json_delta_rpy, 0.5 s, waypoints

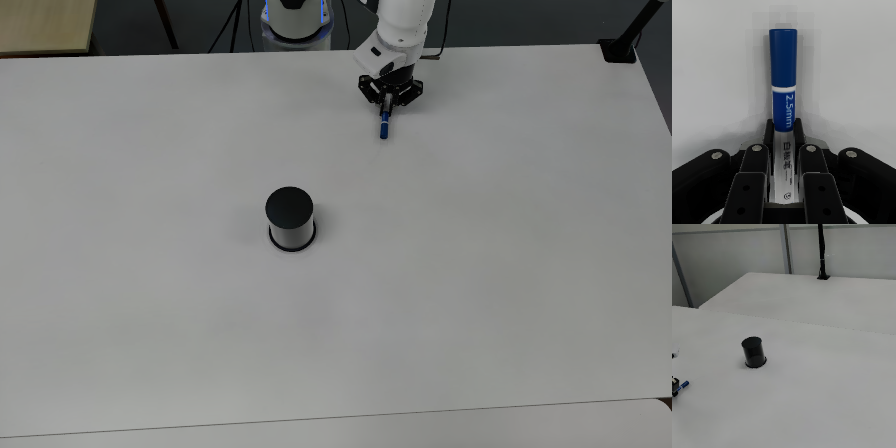R 392 229 14, 1 -1 -100, -8 -100 1, 15. Camera 1064 118 858, -42 1 -91, -3 100 2

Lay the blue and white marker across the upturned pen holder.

{"arm": {"position": {"x": 36.1, "y": -20.6, "z": 113.6}, "rotation": {"roll": 0.1, "pitch": 0.7, "yaw": -7.8}, "grip": 0.00}}
